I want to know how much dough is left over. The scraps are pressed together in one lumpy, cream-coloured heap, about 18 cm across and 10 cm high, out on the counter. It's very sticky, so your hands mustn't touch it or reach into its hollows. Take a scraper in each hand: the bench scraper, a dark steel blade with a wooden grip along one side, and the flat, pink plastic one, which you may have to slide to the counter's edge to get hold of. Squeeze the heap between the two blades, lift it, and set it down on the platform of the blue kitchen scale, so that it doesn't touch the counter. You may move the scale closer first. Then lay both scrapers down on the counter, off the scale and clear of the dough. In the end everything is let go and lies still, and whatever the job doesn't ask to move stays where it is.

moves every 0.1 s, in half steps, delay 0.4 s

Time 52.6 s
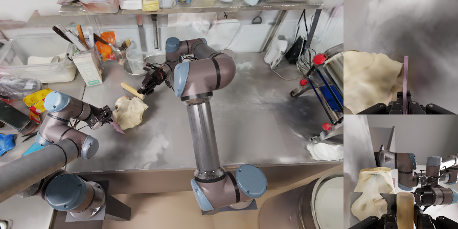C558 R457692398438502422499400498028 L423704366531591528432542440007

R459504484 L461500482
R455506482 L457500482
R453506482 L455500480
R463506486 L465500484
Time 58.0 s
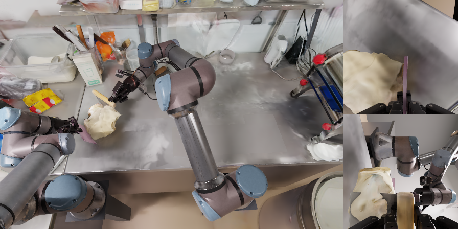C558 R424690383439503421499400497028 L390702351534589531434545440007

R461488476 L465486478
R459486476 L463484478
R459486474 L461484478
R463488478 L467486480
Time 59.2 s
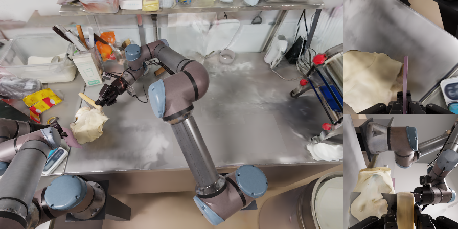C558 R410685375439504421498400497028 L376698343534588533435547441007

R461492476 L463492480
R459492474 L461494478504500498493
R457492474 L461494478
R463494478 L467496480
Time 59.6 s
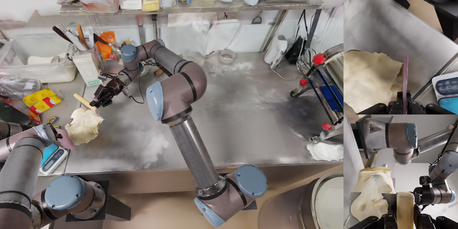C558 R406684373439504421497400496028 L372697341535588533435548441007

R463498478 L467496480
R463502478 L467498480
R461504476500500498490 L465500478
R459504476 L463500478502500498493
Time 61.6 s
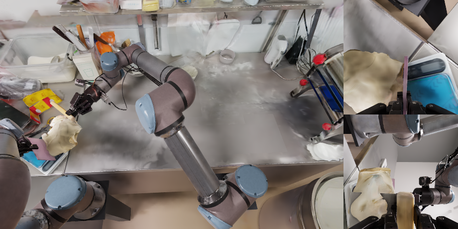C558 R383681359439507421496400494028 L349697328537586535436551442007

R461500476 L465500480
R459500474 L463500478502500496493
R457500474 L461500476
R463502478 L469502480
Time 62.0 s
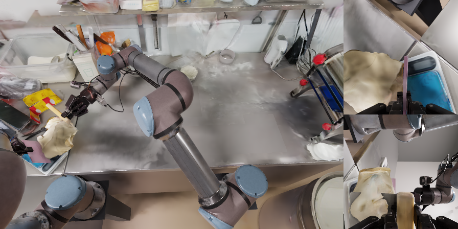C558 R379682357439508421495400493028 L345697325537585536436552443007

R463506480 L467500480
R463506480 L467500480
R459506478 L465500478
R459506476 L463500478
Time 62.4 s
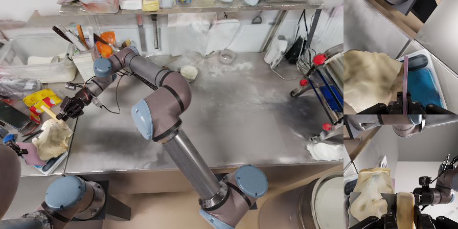C558 R374681354439509421495400493028 L340697322538585537437553443007

R459506476 L463500478
R465506480 L469500480
R467508482 L471504483
R471512483 L475506485
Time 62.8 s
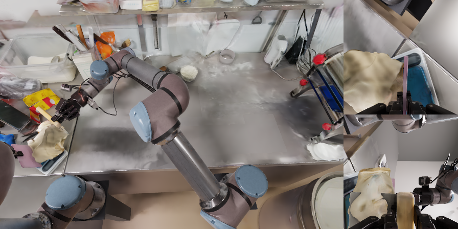C558 R370681351439509421495400493028 L336697320538585537437553443007

R473514485 L477508485
R475514485 L479508487
R477514487 L481508487
R477514487 L483508489
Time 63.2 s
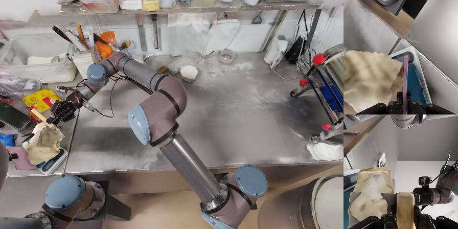C558 R366681349439509421495400493028 L332697318538585537437553443007

R481514489 L485508489
R481514489 L486506491
R482514491 L488506491
R484512491 L488506493
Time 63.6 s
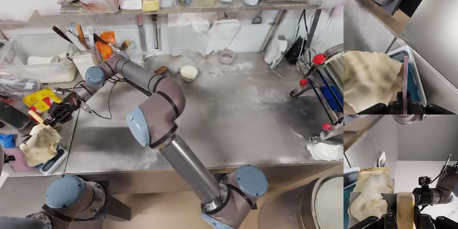C558 R363682347439509421495400493028 L329698316538585537437553443007

R486512491 L490506494
R488512493 L492504494
R488512493 L492504494
R490510494 L494504496
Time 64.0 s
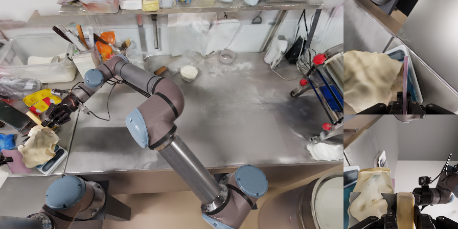C558 R361683346439509421495400493028 L327699315538585537437553443007

R490510496 L494504496
R492510496 L494504496
R492510496 L496502496
R492510496 L496502496
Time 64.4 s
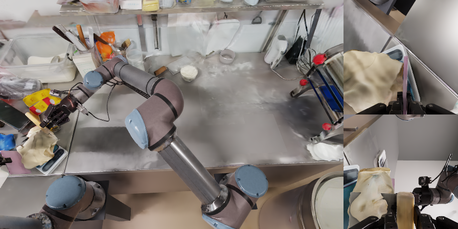C558 R360683345439509421495400493028 L326699314538585537437553443007

R492510496 L496502496
R492510496 L496504496
R492510496 L496504496
R492512496 L494504496
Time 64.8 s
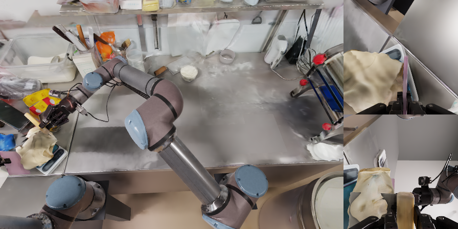C558 R359684345439509421495400493028 L325699314538585537437553443007

R490510496 L494504496
R492510496 L496504498
R494510496
R496510498
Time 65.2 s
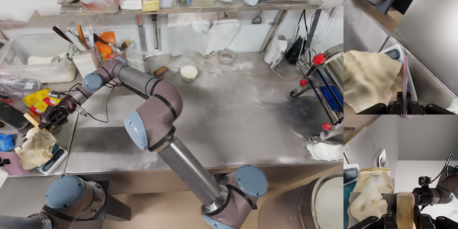C558 R358684344439509421495400493028 L324700313538585537437553443007

R496508498
R498508498
R498508500
R498508500
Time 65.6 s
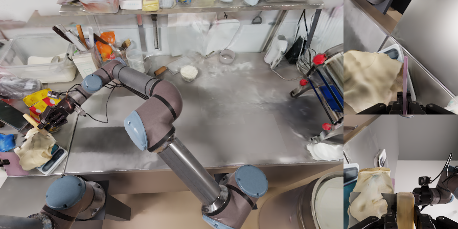C558 R357684344439509421495400493028 L324700313538585537437553443007

R498508500
R498508500
R498506500
R498506498
R498510498 L502504500
R498514500 L502506500
R498518500 L502510500
R500520500 L502512500498500502493
R500520502 L502512498494500506493
R502518502 L502510496489500511493
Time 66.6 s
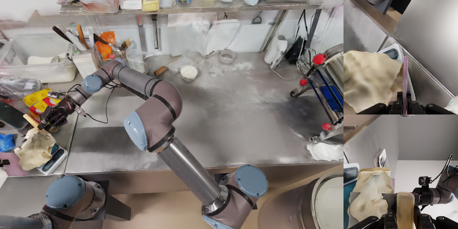C558 R357685344439509421495400493028 L324700313538585537437553443007

R504516506 L502506492487500513493
R508512508 L501502490485500515493
R511510513 L497502484487500513493
R515508517 L495500480487500513493
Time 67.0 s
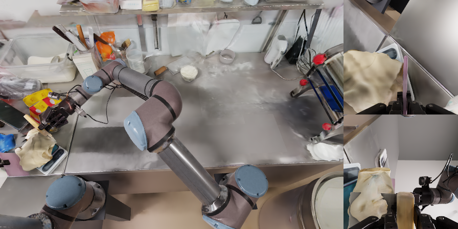C558 R357686344439509421495400493028 L323702313537586536436551442007

R525496523 L487490473492500510494
R535484528 L482478469494500506494
R537480530 L481468477
R535476528502500498490 L481460487498502500494
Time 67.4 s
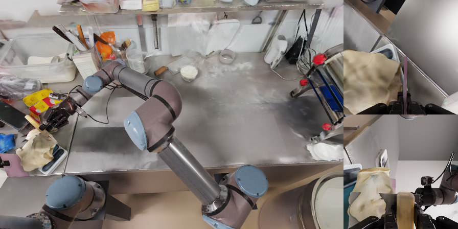C558 R358687344440508421495400493028 L323702311532590531433544440006

R533474528 L484458497498504498494
R529476523 L486456503498506498494
R529480523504502498490 L486456507498506498494
R527480523 L488454509500506498494
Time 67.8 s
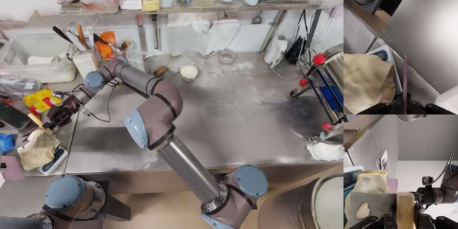C558 R362686347440508421495400493028 L321699309529591528432541439006

R523482521 L490460509
R523482519 L489460511500506498494
R525482519502500498490 L491460514500506498494
R525482519 L491458518498506498494
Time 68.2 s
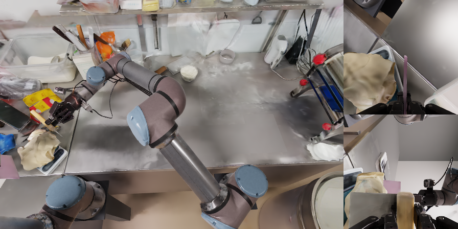C558 R365683349440510421494400492028 L319694309531591527431541440006

R527480519504500498490 L491458518498506496494
R527480519 L491458520498506496494
R527480519 L491458520498506496494
R527480519504500498490 L491458520498506496494
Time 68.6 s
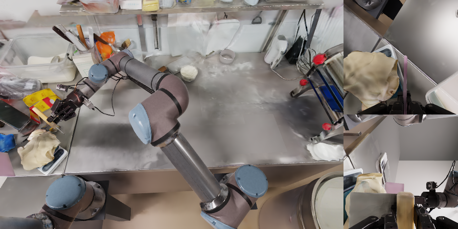C558 R368680351439511421493401491028 L317689311532591527430541442006

R523484517 L493464516498506498494
R525482515 L497466520498506498494
R527482515504502496490 L501470524500506498494
R531480516 L505470528500506498494
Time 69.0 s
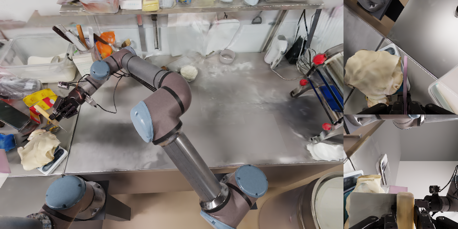C558 R371678353440512421493401490028 L316684313533591525429542443006

R533480514504502496490 L506470532500506496494
R535478514 L508470534498506496494
R537478514504500496490 L508468536498506496494
R537478514 L508468536498506496494
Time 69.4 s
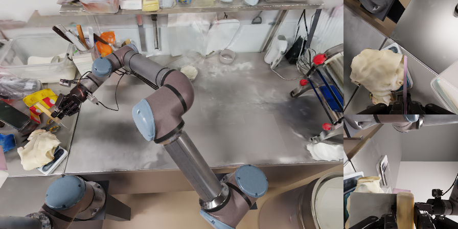C558 R374676354440514421492401489028 L315679316534591524428542444006

R529482511504500498490 L506476530
R529482511504500498490 L508478530
R530482509504502498490 L508478532500504498494
R532482510506502496490 L510478535500504498494
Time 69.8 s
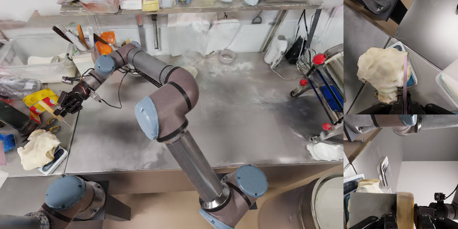C558 R378673355440516422490401487028 L316675320536590523427543446006

R536480510506502496490 L512478539498506498494
R536480510506500496490 L514476539498506496494
R538478510504500496490 L514476541498506496494
R538478510 L514476541498506496494
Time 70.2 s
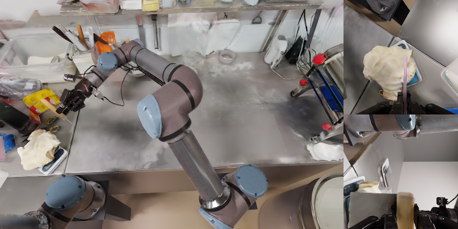C558 R381671356440518422489402486028 L316672324537590522427543447006

R536480510504500496490 L514478539500506496494
R536480510 L514478539500506496494
R536480510504502496490 L514478539500506498494
R536480510506502496490 L514478539
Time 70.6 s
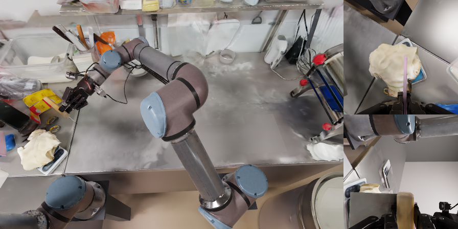C558 R386668357440521423488402484028 L318669329539590521426544449006

R536480510506502496490 L514478539498504498494
R536478510506502496490 L514478541498504496494
R538478510 L514476541498506496494
R538478510 L514476541498506496494
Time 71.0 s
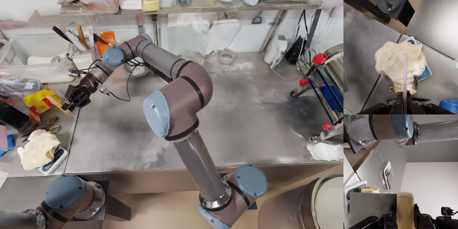C558 R390665357440523423486403482028 L319666333540590520425544451006

R536480510504500498490 L512478539498506496494
R536482510504500496490 L514480539498506496494
R536486510506500496490 L516482539500506496494
R538486510506500494490 L518484541500506496494
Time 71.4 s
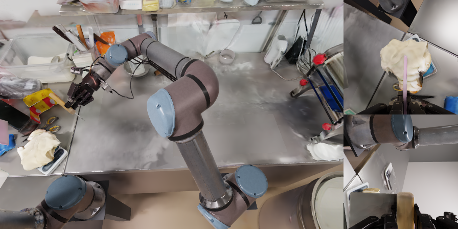C558 R394663358440525424485403480028 L321663338541589519425545452006

R540488510508500494490 L518484541500508496494
R540488510508502494490 L520486541498508496494
R540488510508502494490 L520486541498508496494
R536490510508502494490 L518488537498508496493
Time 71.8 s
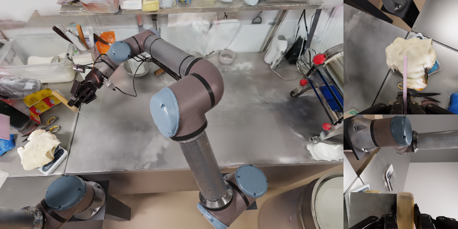C558 R398661359441527424483404478028 L322661343543589518424546454006

R532500510508502492490 L520498533498508494494
R530512509510502493490 L525510527498510494494
R528522509512502491490 L529518525498512494494
R526528509515502489490 L531526524498514494493
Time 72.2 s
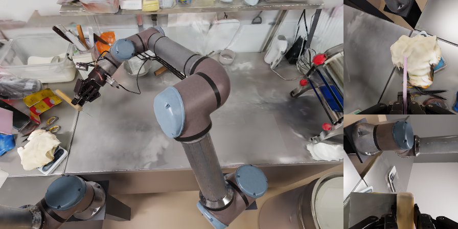C558 R403659359441531425481405475028 L324659348544588516423547456006

R526532507517502489490 L535528524498514492493
R526532507517502487490 L535532522498514492494
R522528507514500491490 L531528518498512492494
R522528507512502491490 L531530518498512492494
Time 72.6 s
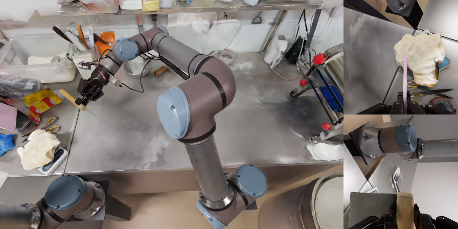C558 R406660360442536427477407471028 L327660352547587514422548459006

R522530507512502491490 L531530516498512492494
R522532509515502489490 L531532518500512492494
R522534509515502489490 L533534518500512492494
R524536509517502487490 L533534518500512492494
